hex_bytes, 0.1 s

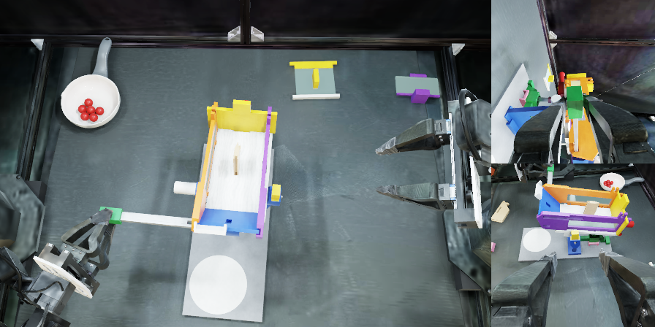R 173 563 197, -87 48 9, 11 0 99, 45. L -218 691 165, 36 16 92, 2 -99 16, 16. Camera 868, -1 94 35, 100 1 0

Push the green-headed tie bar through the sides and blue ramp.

8008008008008008003B97F1802807800800800FFF
